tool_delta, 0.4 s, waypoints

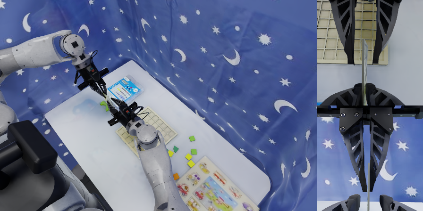R -215 801 505, -69 6 72, 72 0 69, 21. L -247 791 539, 37 84 -40, -73 -1 -69, 2. Camera 984, 0 85 52, 100 0 0

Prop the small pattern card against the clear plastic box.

R502500487500500500501 L500500500500500500498
